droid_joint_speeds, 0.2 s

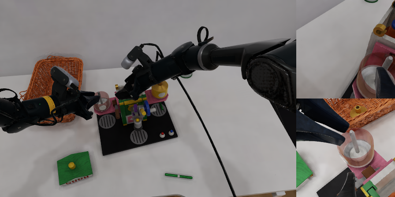R joints 23 130 -88 72 39 -94, 435 21 193, 18 75 -64, 90 -39 -20, 67. L joints -7 119 -49 54 -45 -24, 421 120 179, 58 -64 -50, -74 -67 1, 16. Camera 8 -5 695, 60 -7 -80, -11 -99 0

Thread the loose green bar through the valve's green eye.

[0.00, 0.00, 0.00, 0.00, 0.00, 0.00, 0.33, 0.05, -0.08, 0.09, 0.05, -0.02, -0.01, 0.84]
